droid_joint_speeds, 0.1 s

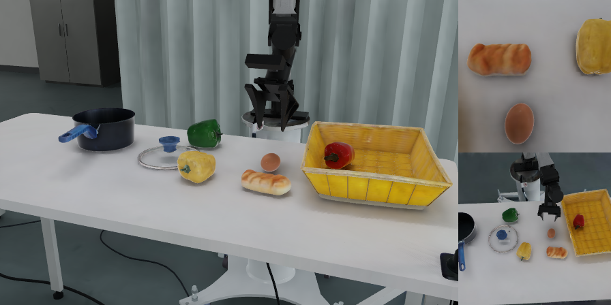R joints 11 115 96 -36 12 20, 481 71 103, 58 -11 -81, -21 -98 -2, 61. Camera 1599 301 441, -90 -27 -34, -29 96 0

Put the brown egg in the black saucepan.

[0.04, 0.04, 0.09, -0.07, -0.03, 0.02, 0.18]
